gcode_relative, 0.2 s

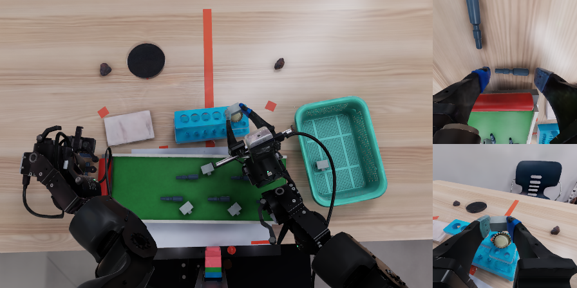R 344 -49 120, 92 40 -7, 40 -92 0, 23. L 247 268 15, 0 1 -100, 99 -13 0, 62. Camera 159 3 856, 16 -2 -99, -3 -100 1

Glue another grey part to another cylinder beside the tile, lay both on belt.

T1 G91 G1 X0.0 Y0.0 Z0.0 A0.0 B0.0 C0.0 S12.5
T2 G91 G1 X0.2 Y0.0 Z-3.8 A0.2 B0.1 C0.2 S51.0
